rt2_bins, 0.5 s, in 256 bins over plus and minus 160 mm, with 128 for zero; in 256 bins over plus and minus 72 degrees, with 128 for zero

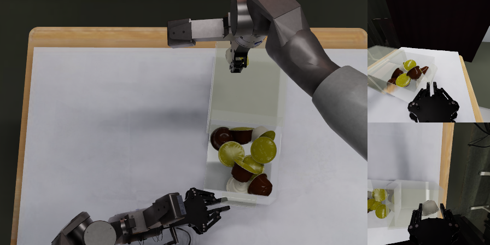R 571 -96 155, 17 6 -98, 99 0 17, 50. L 275 -75 74, 26 -93 -26, -96 -27 0, 9. Camera 98 4 1235, 29 0 -96, 0 -100 0

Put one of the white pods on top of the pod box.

0 130 128 116 128 128 127 225 128 128 128 128 128 128 255
